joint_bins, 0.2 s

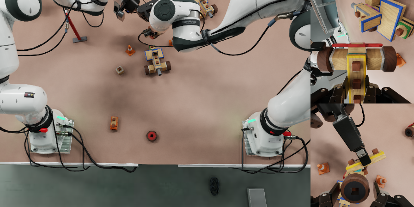R joints 16 21 44 -113 -53 136 66, 407 5 203, 44 8 -89, 43 -89 13, 66. L joints -1 47 -35 -92 -49 116 -125, 479 15 171, -47 -80 -37, 49 11 -87, 31. Camera -264 -1 1123, 31 1 -95, 1 -100 0

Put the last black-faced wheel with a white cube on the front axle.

124 119 133 124 138 127 122 188 128 128 128 128 128 128 128 0
